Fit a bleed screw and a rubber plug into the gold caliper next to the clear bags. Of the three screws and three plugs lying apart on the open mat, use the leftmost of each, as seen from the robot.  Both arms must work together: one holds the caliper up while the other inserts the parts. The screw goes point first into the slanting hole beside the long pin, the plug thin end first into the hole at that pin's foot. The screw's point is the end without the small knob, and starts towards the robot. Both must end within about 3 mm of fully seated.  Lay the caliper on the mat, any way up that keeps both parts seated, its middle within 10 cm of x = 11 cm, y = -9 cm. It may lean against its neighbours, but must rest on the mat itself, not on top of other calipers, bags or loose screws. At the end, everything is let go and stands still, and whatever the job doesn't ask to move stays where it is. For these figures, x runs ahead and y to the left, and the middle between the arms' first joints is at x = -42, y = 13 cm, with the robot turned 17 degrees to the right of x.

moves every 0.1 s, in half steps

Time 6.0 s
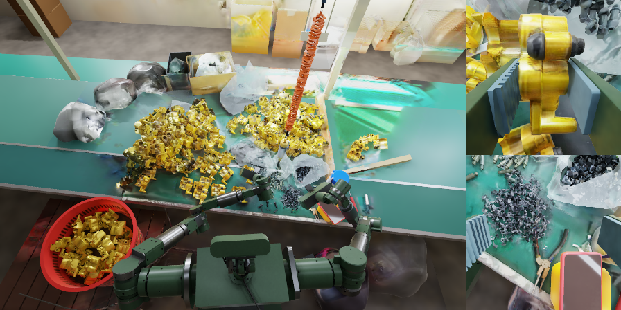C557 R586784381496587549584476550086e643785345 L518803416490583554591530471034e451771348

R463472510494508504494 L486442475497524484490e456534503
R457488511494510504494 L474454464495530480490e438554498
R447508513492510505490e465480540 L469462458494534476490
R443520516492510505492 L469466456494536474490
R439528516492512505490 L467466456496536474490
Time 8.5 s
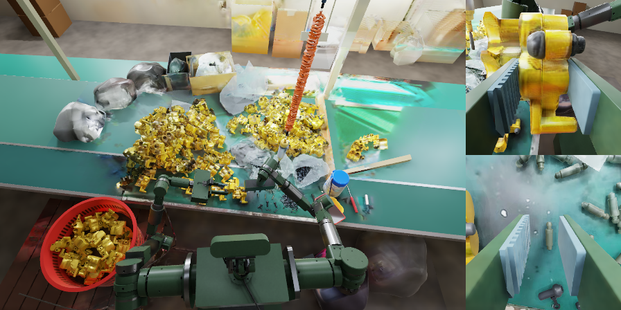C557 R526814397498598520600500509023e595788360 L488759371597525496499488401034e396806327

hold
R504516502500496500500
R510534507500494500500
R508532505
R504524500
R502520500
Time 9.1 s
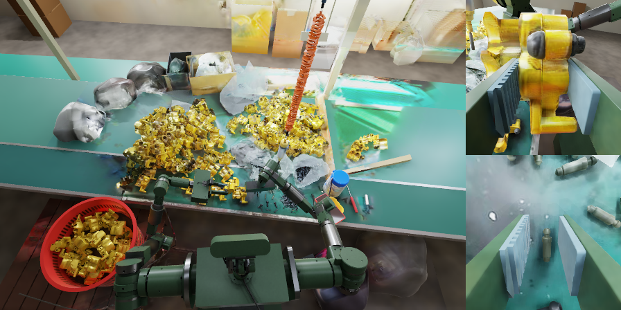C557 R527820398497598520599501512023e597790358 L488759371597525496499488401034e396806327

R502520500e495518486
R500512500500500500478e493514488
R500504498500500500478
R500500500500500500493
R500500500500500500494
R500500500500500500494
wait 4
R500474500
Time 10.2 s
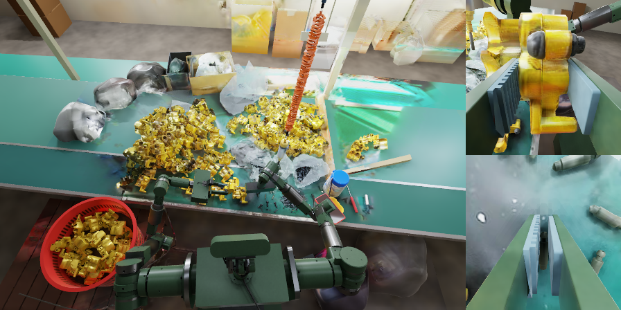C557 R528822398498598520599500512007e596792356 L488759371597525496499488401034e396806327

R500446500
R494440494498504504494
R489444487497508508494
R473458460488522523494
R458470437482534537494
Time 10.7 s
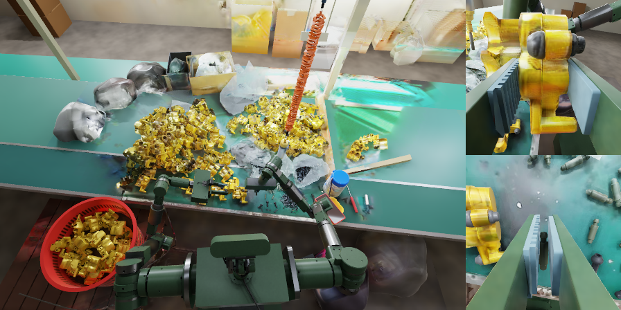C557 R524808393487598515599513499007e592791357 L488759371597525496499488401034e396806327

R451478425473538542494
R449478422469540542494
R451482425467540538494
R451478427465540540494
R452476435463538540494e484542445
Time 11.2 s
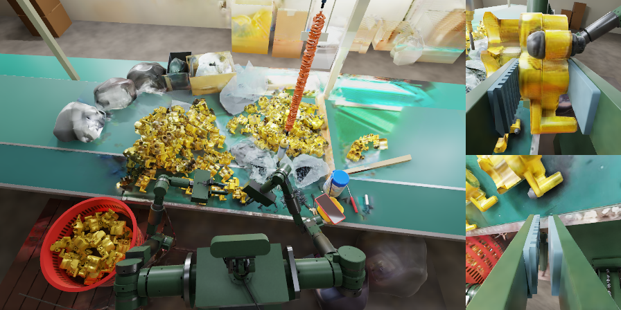C557 R511802373454589498579540454007e582804341 L488759371597525496499488401034e396806327

R454476441461538538494e491538447
R461474455462538536494
R460472463460538535494
R462472473460538535494
R465470480459536537494e477530428
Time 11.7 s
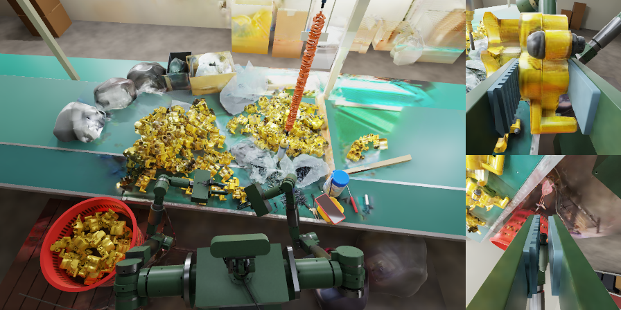C557 R501795364425565492541537417007e575813324 L488759371597525496499488401034e396806327

R470468492459534537494e478526432
R472466500457534537494
R472464504455532539494
R474466506455528539494
R473466508455524539494
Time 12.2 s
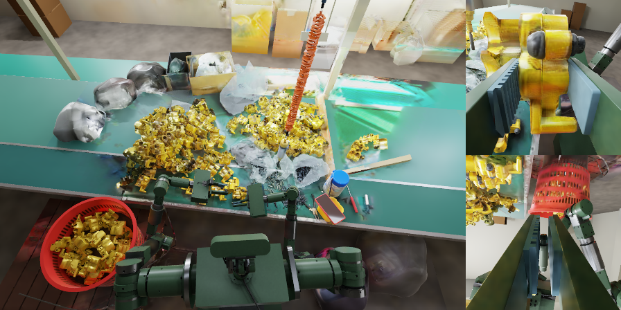C557 R493785365405532497505506400007e565817306 L488759371597525496499488401034e396806327

R471466508457520537494
R468472506470512524494
R464478504485506513494e495500490
R474480502496502506494e519506509
R486484501
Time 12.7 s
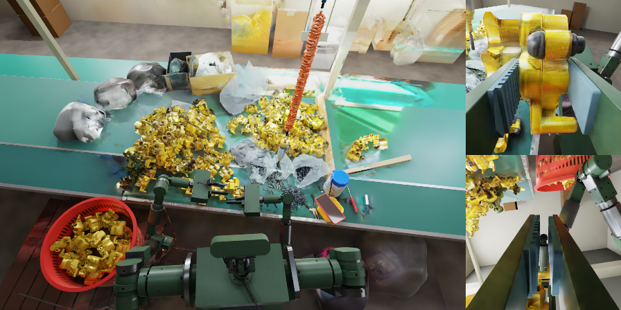C557 R486779366401516500498487401007e560817299 L488759371597525496499488401034e396806327

R494482504
R498482502
R500490502e521506515
Re523506510
hold
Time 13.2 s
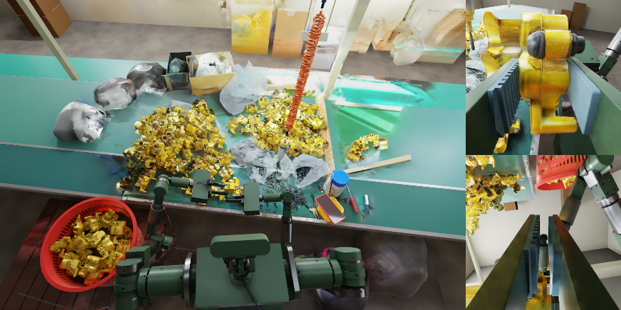C557 R486777367401516501497487401007e562817302 L488759371597525496499488401034e396806327

hold
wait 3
L500502496
L501506492
L500506494
L500506498
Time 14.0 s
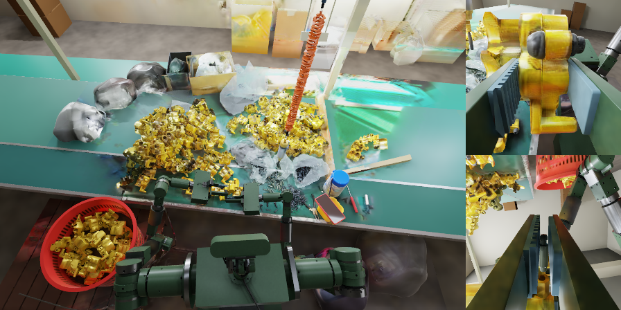C557 R486776366401516500498487401007e562817302 L489759370597525496499488401034e396807326

L500506498
L500506498
L500504500
L500504500
hold
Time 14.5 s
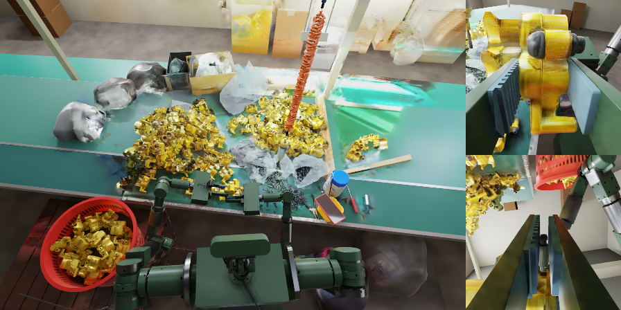C557 R486777367401516500497487401007e562817302 L489760370597525496499488401034e396807325

hold
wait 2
R500494500
R500488500
R500486502
R500486502e521502519
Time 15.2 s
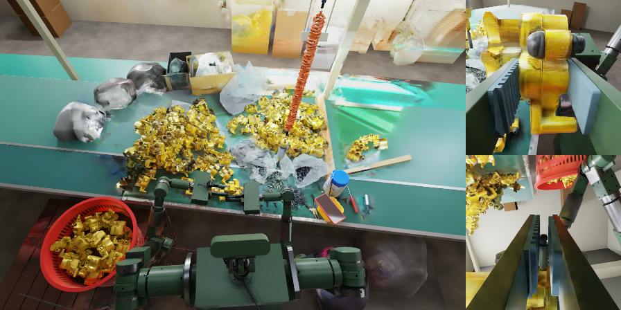C557 R486775367401516500497487401007e562817304 L488760370597525496499488401034e396807325

R500484502e525504520
R502486500
R502492502
R500496502
hold
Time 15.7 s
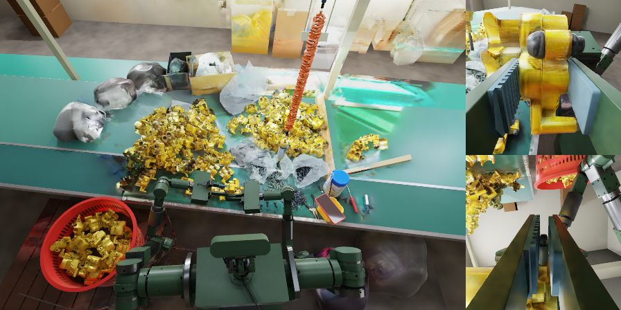C557 R486773367401517500498487401007e565817306 L489759370597524496499488401034e396807325

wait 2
R500504500500500500517
R500510498500500500517
R514514497500500500507
R530518498
R547524493500500494500e544512501
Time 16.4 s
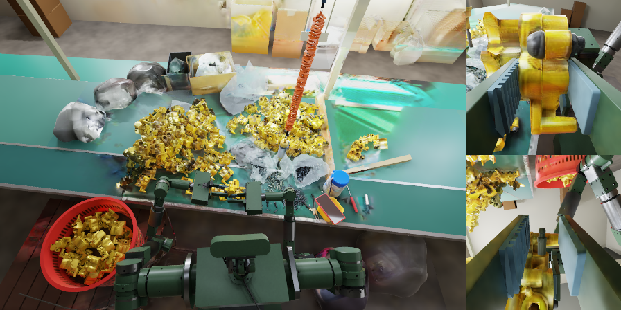C557 R490774366401516500498488401023e568818306 L489761370597525496499488401034e396807325

R559526490505498488500e553512510
R551540479514490471500
R542556471519484453500
R538560468523480447500 L498516528479486515490
R540560469523478447500 L494534556458472531490
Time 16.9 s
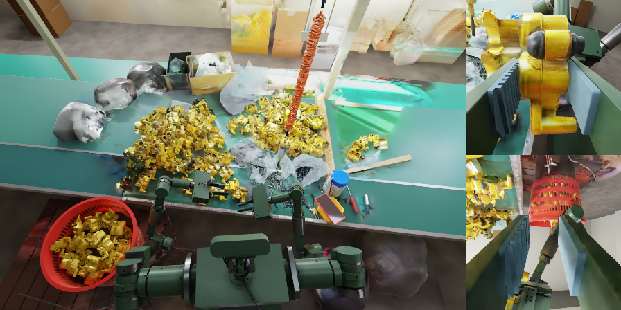C557 R502787359413549493510502400023e581817317 L488764373595532499507476403034e396806327

R543556479524476445500 L494538566456466535490
R545554491521476447500 L494536564458464533490
R550550507523476447500 L492536564458462531490
R553546520523476447500 L494536566460458529490
R558540538523478447500e547432601 L494536566464454528490
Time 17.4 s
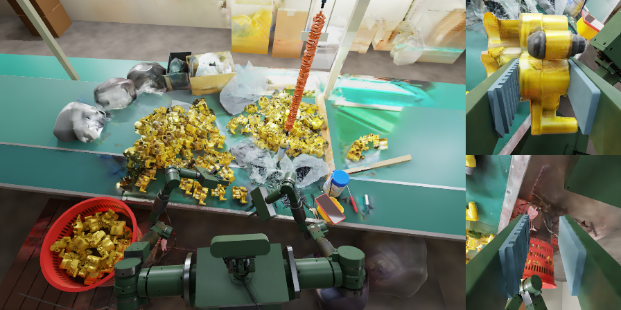C557 R514800359449585491536512408023e589806339 L486775391578561513551449431034e397795340

R563536550524478445500e553420604 L494534564466452526490
R568532567522478445500 L494534564466450524490
R567528573520478447500 L492536564468448524490
R567528575520478445500 L492536564472444524490
R565526572518478447500e514422561 L494534564476442523490
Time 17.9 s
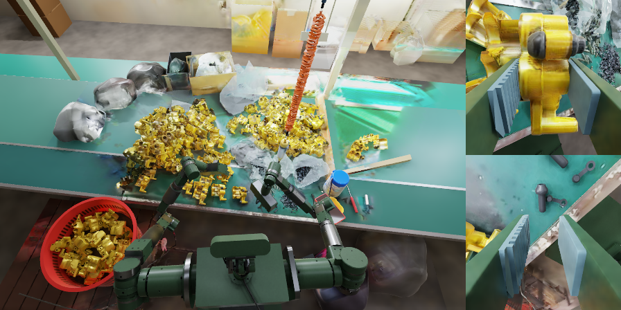C557 R530809375497600503561504420023e596789359 L484786409552582525586451483034e407787348

R541530545510488467500e518452535 L494534564481442519490
R521534523505496484500 L494532564483440519490
R510524507500498494500 L498520536489466511490
R504506502 L501502510498494504490
hold
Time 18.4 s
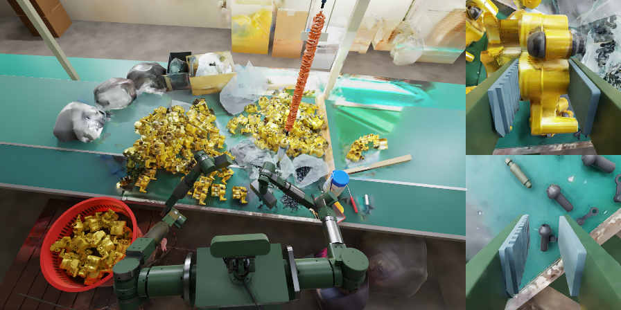C557 R534814380508599506564500423023e599784363 L482791419534589530590460516034e416782352

hold
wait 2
R502520498500504500500
R502538496500508500500
R502534496
R500526498
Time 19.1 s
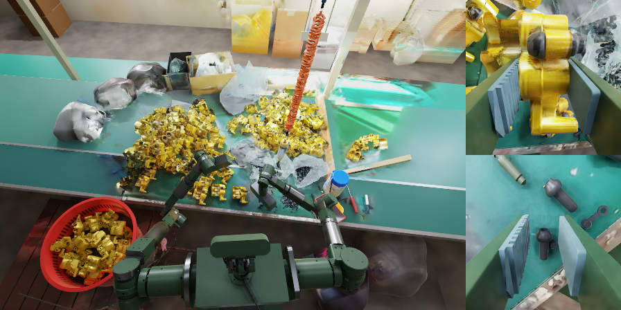C557 R534819380508600506562500421023e600786361 L482791419534589530590460516034e416782352

R500522500
R502520500
R502512500500500500477
R500502500500500498477
R500500500500500498488
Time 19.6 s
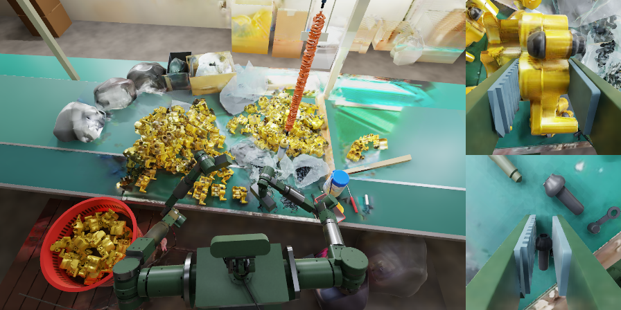C557 R534823380508599506561500421013e600787360 L482791419534589530590460516034e416782352

R500500500500500500488
R502500500500500500488
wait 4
R500474502
R500446500
R496436502502496500490
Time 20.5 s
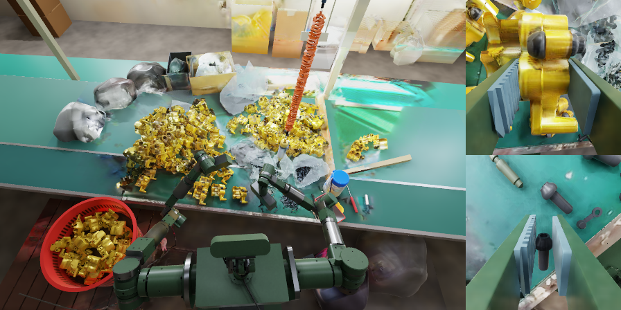C557 R534816380509599506562499421013e599785362 L482791419534589530590460516034e416782352

R492440503504492500490
R478452505510476495490
R466464506515460491490
R453474507519446485490
R447480509523438481490
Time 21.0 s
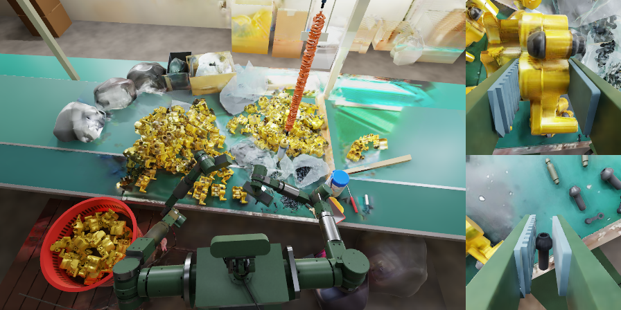C557 R526806381512597521585501447013e590775368 L482791419534589530590460516034e416782352

R443480510524436475490
R443480510522436471490e428490497
R441482508522438469490e425504487
R441484506520442467490
R441486508518442465490
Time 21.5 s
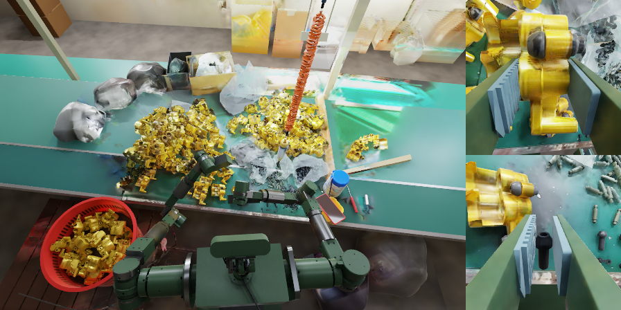C557 R511802383517585549598479502013e574771368 L482791419534589530590460516034e416782352

R441486512520442463490e441504482
R441488514521444459490e445508478
R443490514519444457490
R443490514517446455490
R445490518517448455490e461506481
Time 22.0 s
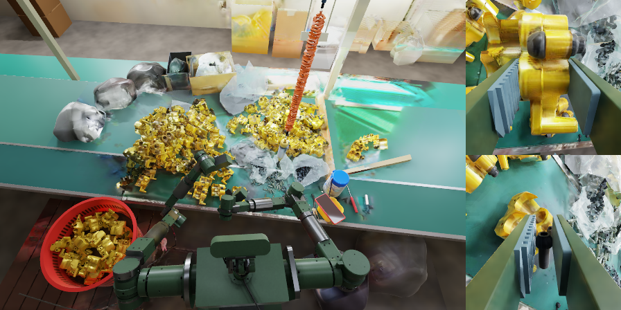C557 R496799388515568572568440542013e561771364 L482791419534589530590460516034e416782352

R443492520519450455490e467516478
R443496520519452451490
R443496520521454449490
R442498522521456449490e482572443
R444500522521458447490
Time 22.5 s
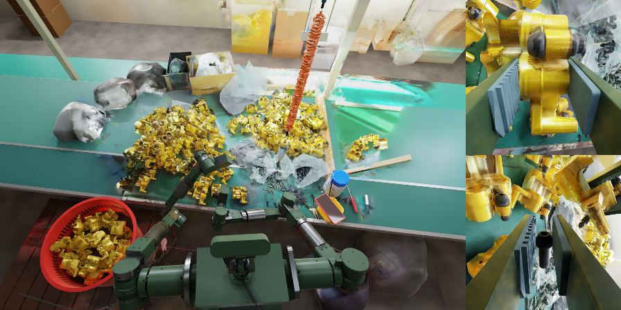C557 R481797394506546589510411546013e554781354 L482791419534589530590460516034e416782352

R444500522523460447490
R444500522524464445490e488560439
R444502524526468444490
R464500526519478459490
R486498529514486473490e509518487
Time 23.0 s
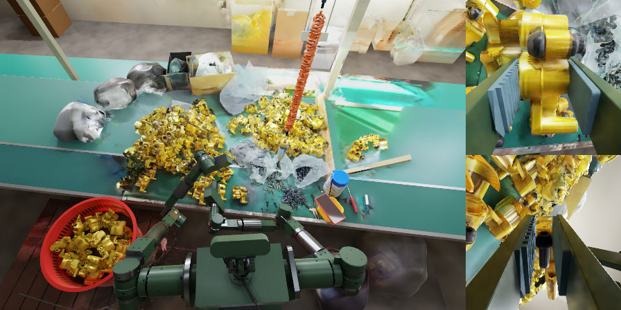C557 R468797401495526596458412522013e553792344 L482791419534589530590460516034e416782352

R506494524507492486490e517524485
R519496515
R519494509
R518492505e508528472
R510496503e502526470
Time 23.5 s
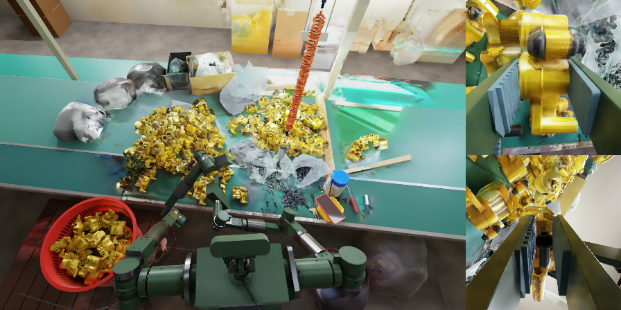C557 R472795404494525597454413519013e556797341 L482791419534589530590460516034e416782352

R504506498
hold
hold
L496500496
L495500492
L494502494
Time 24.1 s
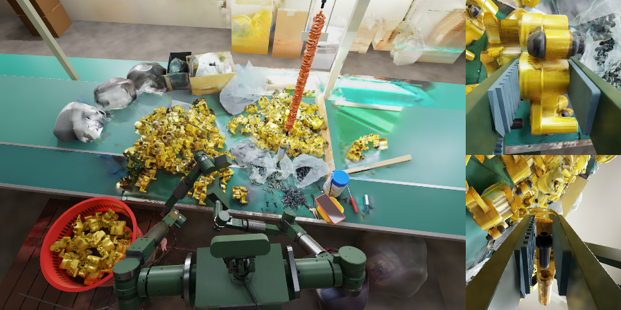C557 R472795404494525597454413520013e557798339 L482790418534589530590460515034e415782351

L494504498
L494504500
L494504500
L494504500
L494504498
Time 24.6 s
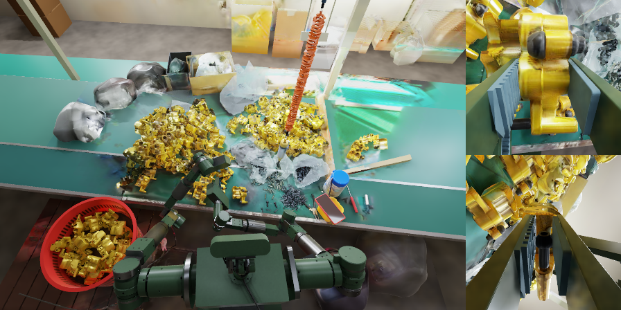C557 R472795404494525597454413520013e557798339 L481791417534589530590460516034e415783351

L498502498
L500500500
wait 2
L504498500
L508496501
L506498502
L500500502
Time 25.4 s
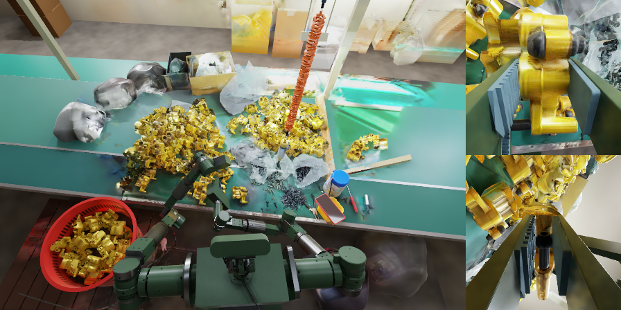C557 R472795404494525597454413520013e557798339 L481791417534589530591460516034e415783351

L496502502
L496502500
L494502500
L494502500
hold
hold
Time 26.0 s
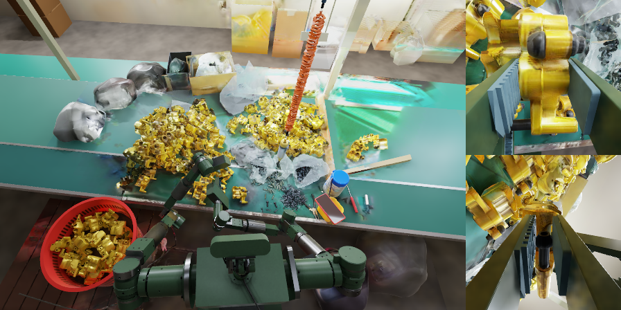C557 R472795404494525597454413520013e557799339 L480792417534589530590460515034e414783351

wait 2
R502498500
R506496500
R506496502e498524466
R506498502e495530454
R508504499
R508500499
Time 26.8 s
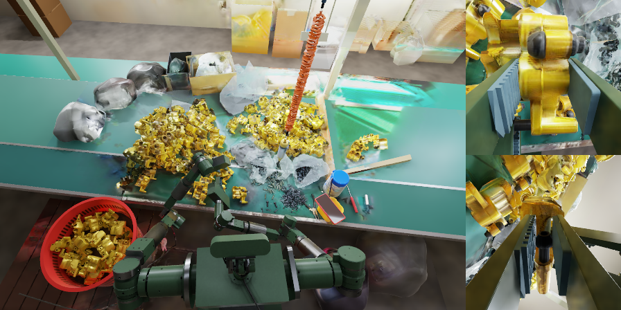C557 R473794405494525597455413520013e557803334 L480792417534589530590460515034e414783351

R504498500e497510482
Re493510482
hold
hold
hold
R506498500
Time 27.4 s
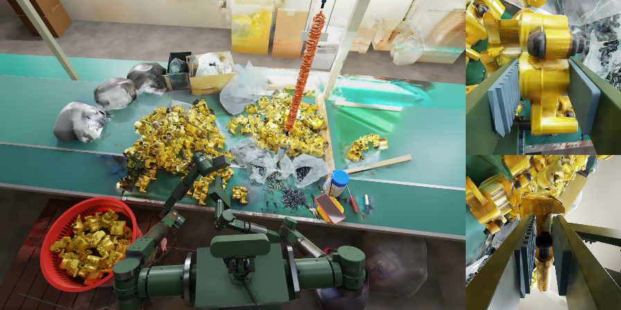C557 R474794405494525597455413520013e557804331 L480792417534589530590460516034e414783351

R512496503
R514494503e501514480
R512494503e500516474
R514494503
R514494503
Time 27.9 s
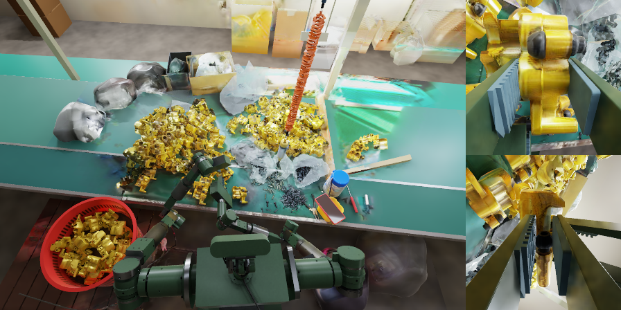C557 R477793405493526596454413520013e558806328 L481791417535589530590459516034e414783351

R516494503
R516494503e503510484
R512496503e499510482 L496502500
R506500500
R506498500 L496502500
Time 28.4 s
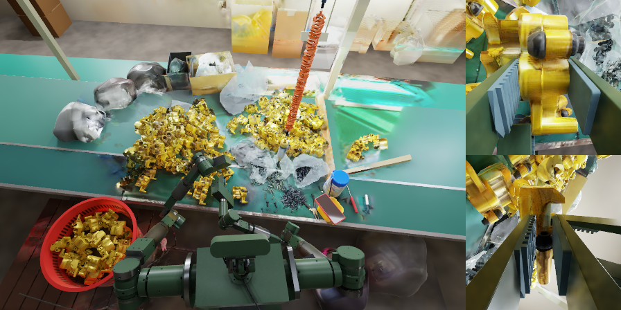C557 R478792405492526596454413519013e559808327 L482791417536588530589458516034e414783351

R504500500 L496502500
R504500502 L496502500
R504498502 L496502500
R506498502 L496502500
R506500502 L496502502
R504500500 L496502502
R504498500 L496502500
R504498502 L494502500
R504500502 L494502500
R506500502 L496500502
R496504500500502500518 L496500502
R484508497500502500518 L496502500
R481504487500502500509 L496502500
R482502475
R493498453e487514459
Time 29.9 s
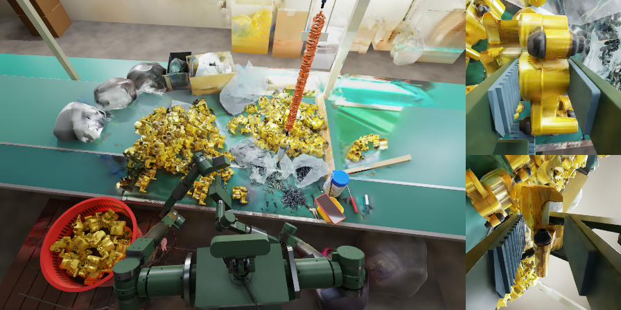C557 R476792402495525597454413520030e557808324 L480792417534589530591460515034e414783351

R502494436e493522449
R531506426 L514504501508512507490
R559518428 L526508502515526513490
R573526429 L530508500517528515490
R577530425e567548418 L530508502515528515490
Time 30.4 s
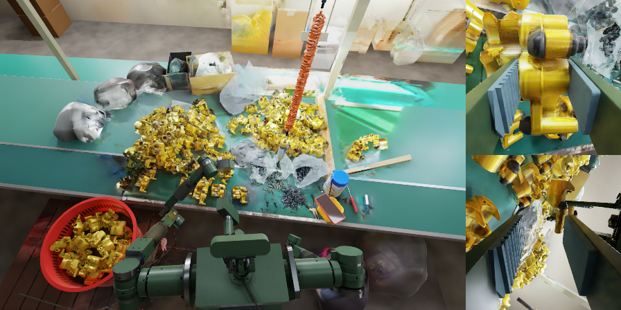C557 R488795383495525597455413520030e564816312 L486793417532589533595468495034e414782352

R579530423e569548402 L530508502515530515490
R579532423 L530508502515530517490
R547518457 L532508502515528517490
R513506489e508510444 L530506502515528517490
Re494506439 L530508502515528517490
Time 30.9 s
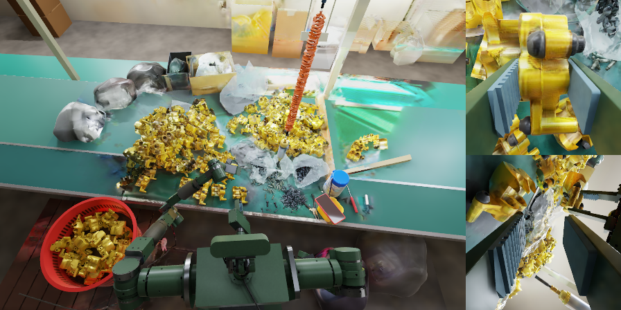C557 R500799371495525597455413520030e575823294 L493796418527589537593486466034e415778354

R500504498 L532508502515528517490
L532508502515530519490
Re497502462 L532506502515530519490e530496500
Re494502445 L530506502513528519490e536502494
R502504498 L532508498513528519490
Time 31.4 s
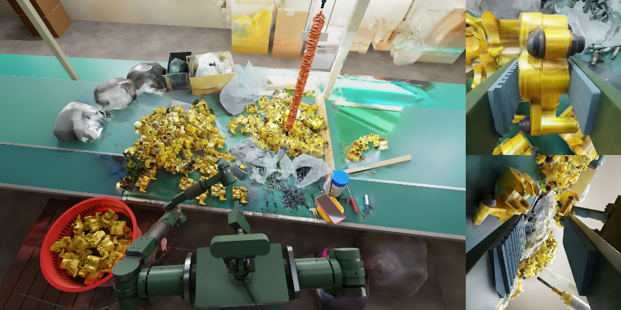C557 R500800371495526596455413521030e574823286 L501798418523588542580508441034e420776355

L532508500513528519490
L532508502513528519490
Re491500451 L526516502509522517490e535512488
Re491498449 L520524501507518514490e535526478
L516542497503512508490
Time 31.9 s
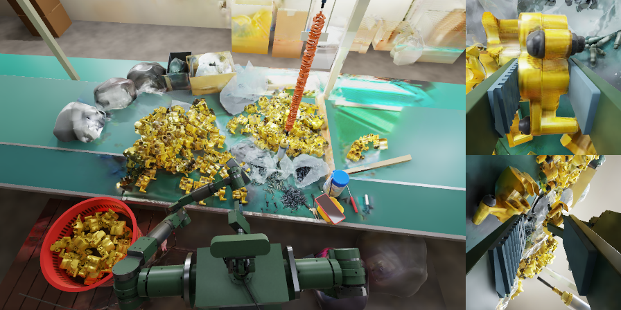C557 R500800371495526596455413521030e573823281 L508803418519587545563524427034e426777354

L508552499502506504490
L502556500e510544469
Re492498463 L500558500e515552461
Re492498463 L502540496
L502520498
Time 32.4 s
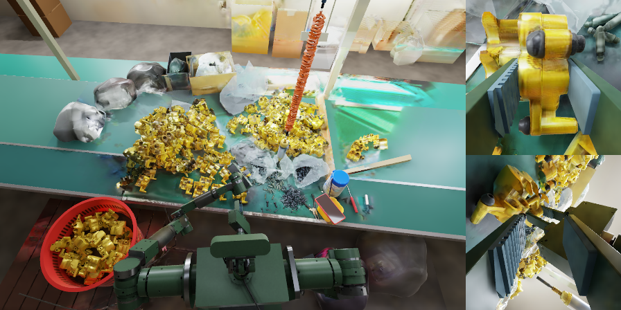C557 R500800371495525597455413520030e572823278 L509815418518587545562525426034e428785348

L500512500
L500514500e511522479
L500516500e516524477
Re496498476 L500516498
Re495498478 L500508498
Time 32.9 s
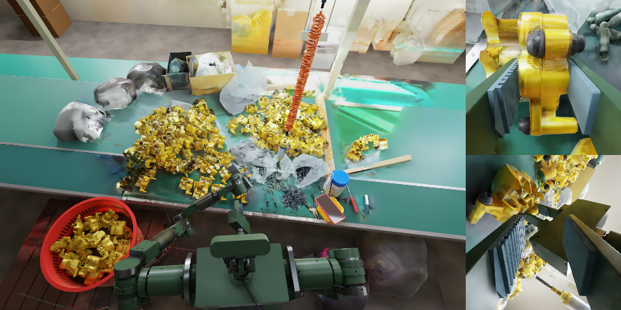C557 R500800371495525597455413520030e571823276 L509818418519587546562526426034e430788345

hold
hold
hold
L500502500500500500516
L500500500500500500516
L500500500500500500511
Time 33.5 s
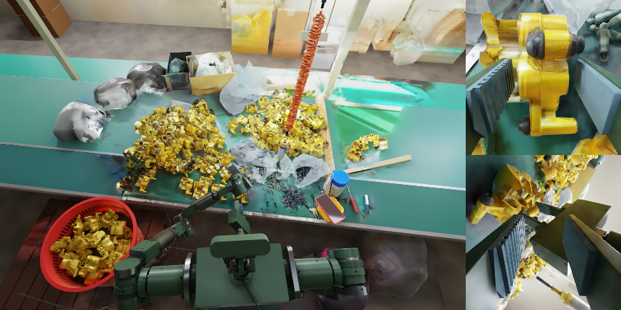C557 R500800371495525597455413520030e571823275 L509818418519587546562526426049e430788345

hold
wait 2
L496486494
L493472486
L493466482
L493464482
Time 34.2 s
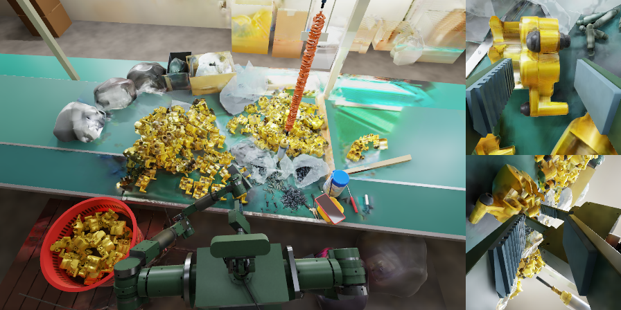C557 R500800371495525597455413520030e571823275 L509812415519587546561526425049e430788345

L489454477e508502495
L488446471e510502497
L490444469
L488444471
L493466484
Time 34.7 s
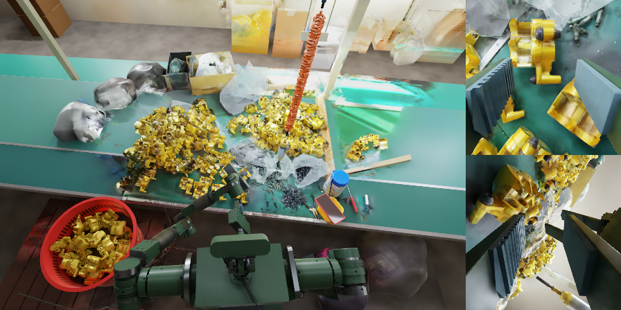C557 R500800371495525597455413520030e571823275 L505799408519587546562526426049e432787345

L498492496
hold
hold
hold
hold
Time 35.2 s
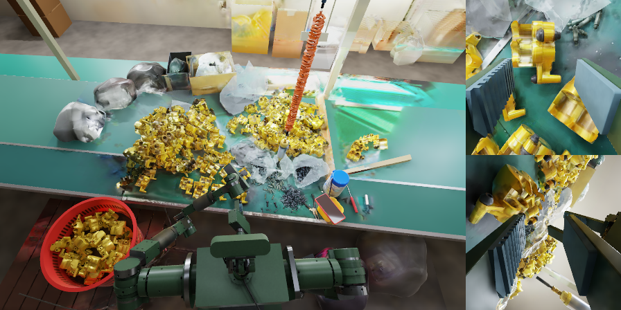C557 R500800371495525597455413520030e571823275 L505798408519587546562526426049e432786346

hold
hold
hold
hold
hold
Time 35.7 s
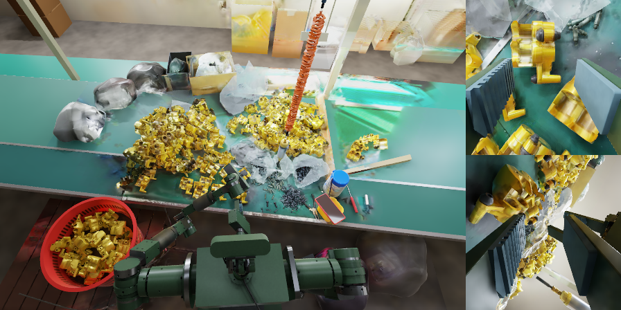C557 R500800371495525597455413520030e571823275 L505798408519587546562526426049e432786346

hold
hold
hold
hold
hold
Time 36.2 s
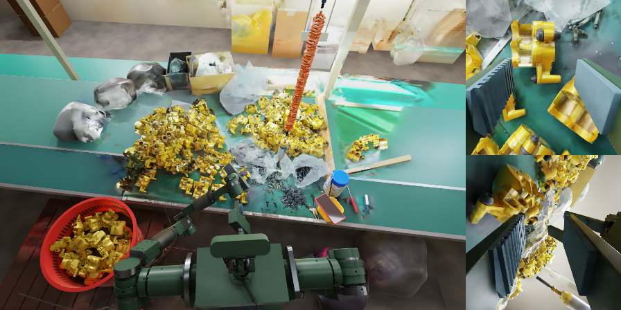C557 R500800371495525597455413520030e571823275 L505798408519587546562526426049e432786346

done
